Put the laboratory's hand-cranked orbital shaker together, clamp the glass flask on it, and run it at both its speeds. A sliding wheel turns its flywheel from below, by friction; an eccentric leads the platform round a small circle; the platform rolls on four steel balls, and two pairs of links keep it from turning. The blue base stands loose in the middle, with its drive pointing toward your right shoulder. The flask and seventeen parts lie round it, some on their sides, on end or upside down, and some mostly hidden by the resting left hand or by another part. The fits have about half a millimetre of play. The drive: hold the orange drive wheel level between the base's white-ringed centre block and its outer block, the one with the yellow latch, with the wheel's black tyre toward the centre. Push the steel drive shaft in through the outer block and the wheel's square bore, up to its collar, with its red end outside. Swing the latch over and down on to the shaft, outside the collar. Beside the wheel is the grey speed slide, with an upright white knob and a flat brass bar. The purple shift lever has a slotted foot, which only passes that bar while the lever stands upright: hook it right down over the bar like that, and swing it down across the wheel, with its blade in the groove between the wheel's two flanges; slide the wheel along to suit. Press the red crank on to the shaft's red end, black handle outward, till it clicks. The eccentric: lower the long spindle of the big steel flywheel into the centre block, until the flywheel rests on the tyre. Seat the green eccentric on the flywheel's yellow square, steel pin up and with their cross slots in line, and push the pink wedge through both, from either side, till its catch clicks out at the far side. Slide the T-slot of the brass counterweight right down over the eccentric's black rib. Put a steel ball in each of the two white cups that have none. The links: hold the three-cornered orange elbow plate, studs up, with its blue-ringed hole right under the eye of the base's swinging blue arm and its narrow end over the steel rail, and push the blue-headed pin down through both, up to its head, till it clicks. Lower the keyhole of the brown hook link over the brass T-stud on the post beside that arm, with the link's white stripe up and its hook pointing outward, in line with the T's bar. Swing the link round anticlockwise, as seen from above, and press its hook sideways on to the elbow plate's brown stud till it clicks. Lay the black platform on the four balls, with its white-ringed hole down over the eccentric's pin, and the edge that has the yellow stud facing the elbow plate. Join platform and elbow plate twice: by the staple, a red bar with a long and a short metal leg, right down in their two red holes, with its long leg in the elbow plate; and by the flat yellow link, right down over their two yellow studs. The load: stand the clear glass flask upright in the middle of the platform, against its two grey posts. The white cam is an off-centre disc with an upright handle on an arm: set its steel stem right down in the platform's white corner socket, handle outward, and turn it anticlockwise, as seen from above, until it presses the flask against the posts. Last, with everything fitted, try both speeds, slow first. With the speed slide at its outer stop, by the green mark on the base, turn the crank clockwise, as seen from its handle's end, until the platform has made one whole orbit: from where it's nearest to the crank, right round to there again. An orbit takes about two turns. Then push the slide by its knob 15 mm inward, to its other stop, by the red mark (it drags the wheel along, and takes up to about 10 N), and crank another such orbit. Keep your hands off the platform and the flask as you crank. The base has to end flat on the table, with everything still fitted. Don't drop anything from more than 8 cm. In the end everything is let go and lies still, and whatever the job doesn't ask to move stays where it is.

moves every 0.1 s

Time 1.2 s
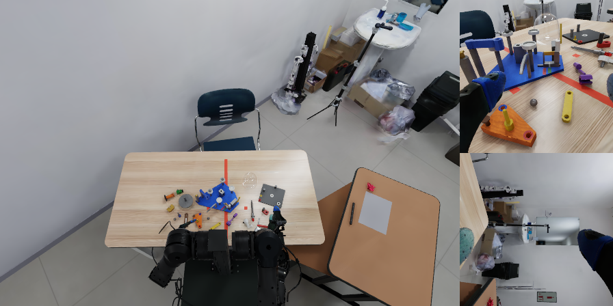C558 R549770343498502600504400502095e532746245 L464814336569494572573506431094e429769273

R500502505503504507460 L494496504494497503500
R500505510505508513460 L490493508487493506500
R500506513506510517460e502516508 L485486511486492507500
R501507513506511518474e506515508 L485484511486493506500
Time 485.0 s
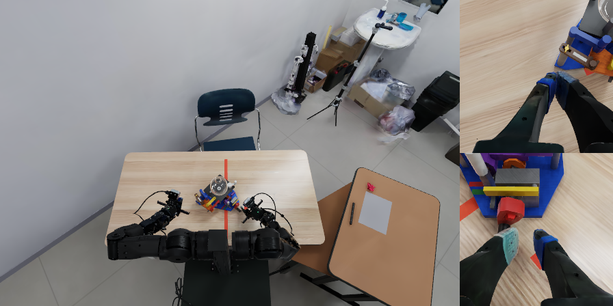C558 R515833369439556556569502573013e561770299 L438790364526564572594500465000e399722294

R497509501
R497508499
R496505497
R496504496
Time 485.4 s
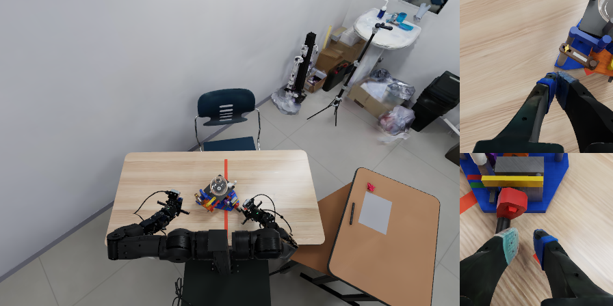C558 R514835368439556556568502573013e559771300 L438790364526564572594500465000e399722294

R496505496
R496505496
R497503497
R498501500500500500500
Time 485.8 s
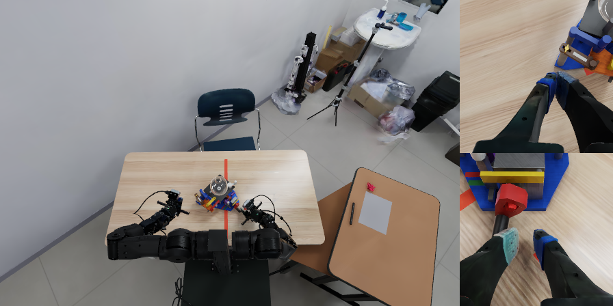C558 R514837368439555557569501572013e559771299 L438790364526564572594500465000e399722294

R498501500
R498500500
R498500500
R498500500
R498500500
R498500500
R498499500
R498499500
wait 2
R506494498500500500490
R513488496
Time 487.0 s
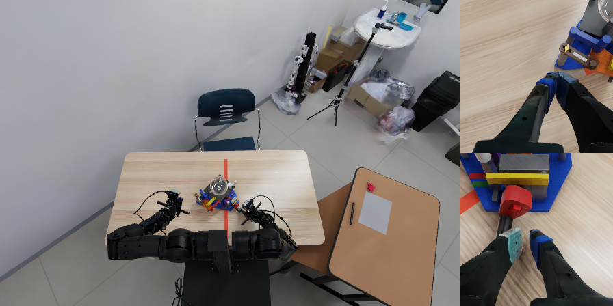C558 R514836367438555556568501573003e559771299 L438790364526564572594500465000e399722294

R516488492500500500530
R517489492501501499536
R503494490500501499525
R495498491500500499506
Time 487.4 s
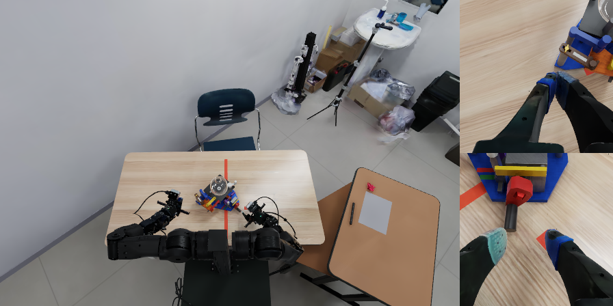C558 R517832364439555556568500573035e564768295 L438790364526564572594500465000e399722294

R492499493
R493500495
R494500496499500500500
R495500496
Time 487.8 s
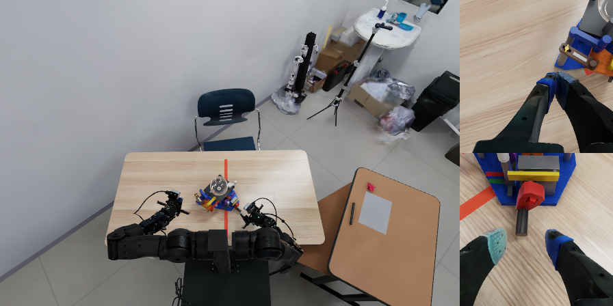C558 R515832362439555557568501573035e563769294 L438790364526564572594500465000e399722294

R495500496
R494501495
R496501496499500500500
R499500498
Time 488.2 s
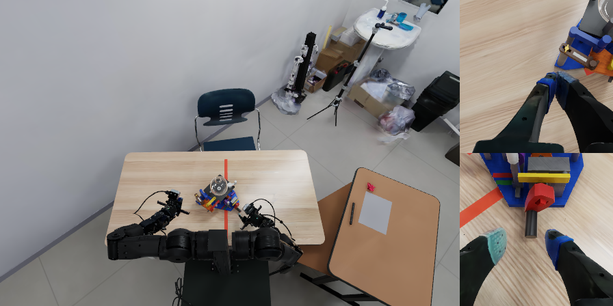C558 R513832361439555556568501573035e563769293 L438790364526564572594500465000e399722294

hold
hold
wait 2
R500505503
R498508506
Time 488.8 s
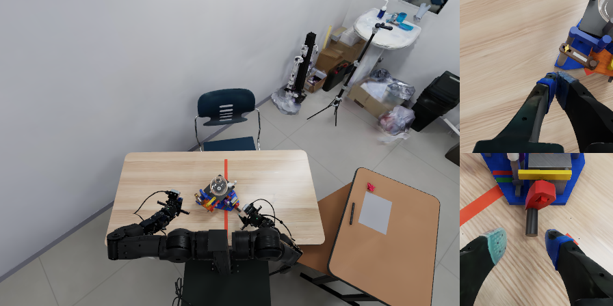C558 R513834361439556556568502573035e562769293 L438790364526564572594500465000e399722294

R497509508
R497504508
R497504506
R496503505
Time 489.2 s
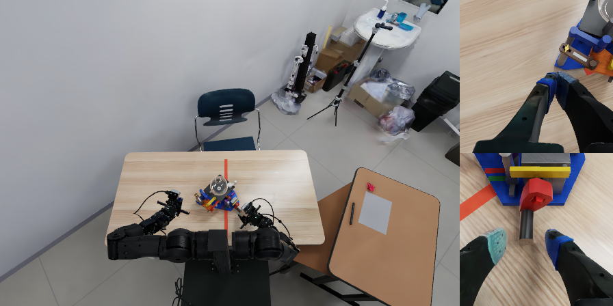C558 R512836363439557556569502573035e560771295 L438790364526564572594500465000e399722294

R495503505
R495503505
R496502505
R497502504
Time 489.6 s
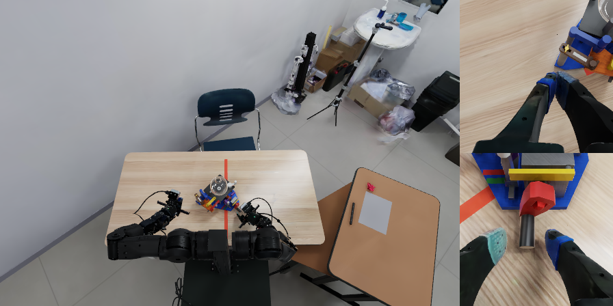C558 R510837364439557556569502573035e558772297 L438790364526564572594500465000e399722294

R499500503501500500465
R499500502501500500465
R499499502501500500478
R499499501501499500488
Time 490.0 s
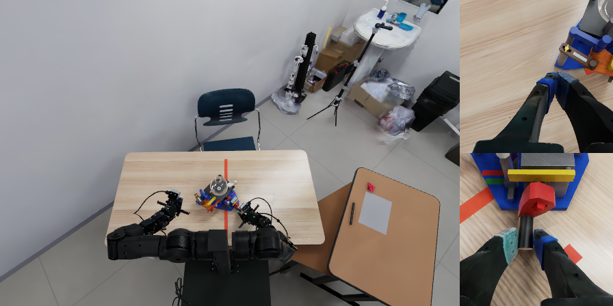C558 R510837364439557556569501573013e558772297 L438790364526564572594500465000e399722294

R499499501501499500488
R499499501500500501488
hold
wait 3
R497501495500500500508
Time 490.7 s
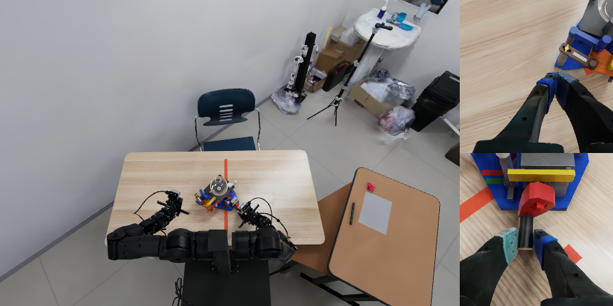C558 R510838364439556556568501573013e558772297 L438790364526564572594500465000e399722294

R494502488
R497498490499501500500
R502495493498501500500
R503493495
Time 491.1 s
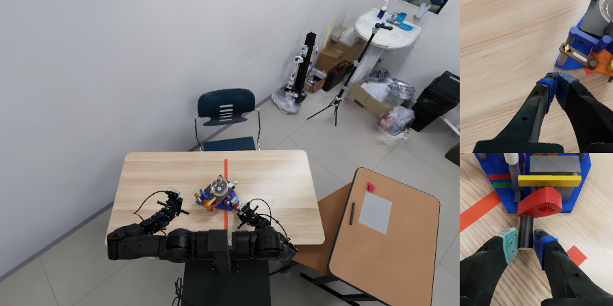C558 R509836363440556557569501572013e558772295 L438790364526564572594500465000e399722294

R501492495
R502492496
R503491497
R503491498
